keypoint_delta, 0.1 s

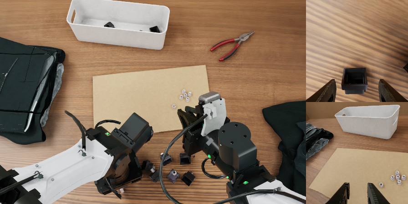R 58 760 325, -52 32 79, 85 27 45, 22. L -93 874 202, 1 100 1, 93 -2 37, 46. Camera 910, -2 91 42, 100 2 0

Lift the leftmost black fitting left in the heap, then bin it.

R500500500496499498504501502 L500514501500502496492499493
